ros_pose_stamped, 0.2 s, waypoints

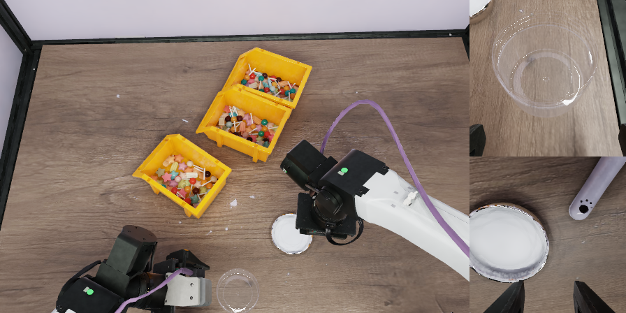R 228 -108 78, -1 -1 -100, -17 -99 1, 32. L 115 115 58, -1 -76 -65, -100 0 2, 88. Camera 32 59 849, 41 -1 -91, -3 -100 0
right_pose: {position: {x: 0.2283, y: -0.1080, z: 0.0782}, orientation: {x: 0.996, y: -0.085, z: -0.005, w: 0.004}}
right_gripper: {position: 0.0315}
left_pose: {position: {x: 0.1153, y: 0.1153, z: 0.0579}, orientation: {x: 0.644, y: -0.642, z: 0.289, w: 0.300}}
left_gripper: {position: 0.0876}

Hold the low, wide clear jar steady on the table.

right_pose: {position: {x: 0.2283, y: -0.1079, z: 0.0742}, orientation: {x: 0.997, y: -0.083, z: -0.004, w: 0.004}}
right_gripper: {position: 0.0304}
